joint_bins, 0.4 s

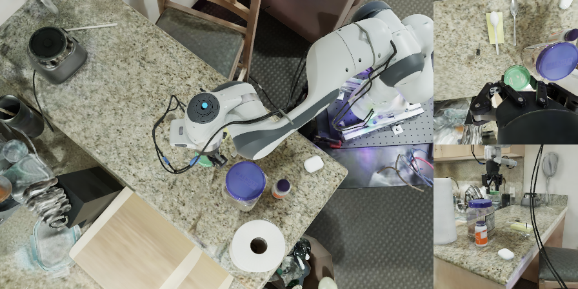R joints 22 19 0 -81 3 101 -20, 615 262 199, 0 3 -100, -65 76 2, 68. Camera 601 573 1401, -1 -27 -96, -100 4 0

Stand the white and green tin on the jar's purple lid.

136 114 134 112 127 130 141 82
